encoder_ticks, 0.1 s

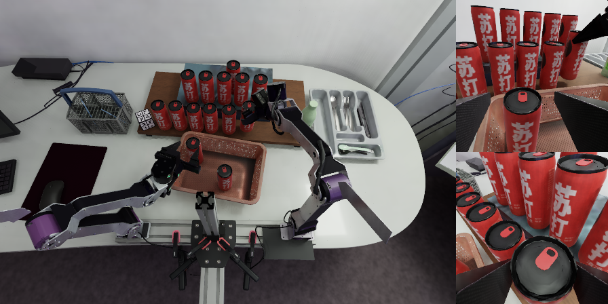R joints 16 93 68 -17 -17 -15, 421 -121 204, 59 48 -65, 62 -78 0, 55. L joints -49 65 17 31 -28 -8, 271 102 173, 91 -33 -26, -34 -94 1, 73. Camera -158 -47 940, 47 0 -88, 1 -100 0
2233,3108,2826,1851,1853,1879,55,1491,2784,2236,2400,1728,1960,73

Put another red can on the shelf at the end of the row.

2245,3121,2802,1891,1863,1888,14,1491,2784,2236,2400,1728,1960,74
